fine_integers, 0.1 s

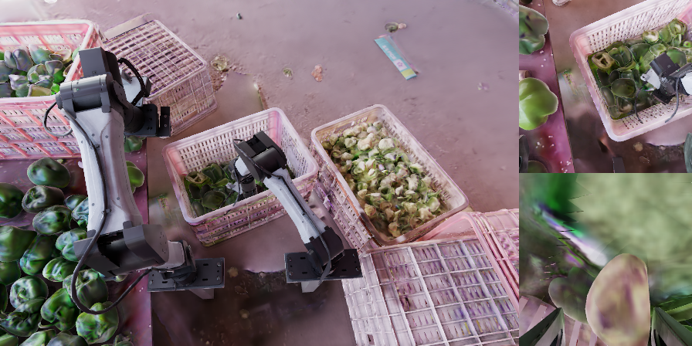R 317 -1 92, -14 -8 -99, 77 -64 -6, 56. L 280 233 665, 47 -1 -88, -3 -100 -1, 98. Camera -180 -18 1202, 51 -1 -86, -6 -100 -2
31729,-133,9172,28177,13346,-2598,5608,27984,23315,66495,-30455,436,-7693,9820

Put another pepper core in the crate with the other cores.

32963,799,8132,28308,13258,-1737,5548,27980,23314,66507,-30454,436,-7699,9820
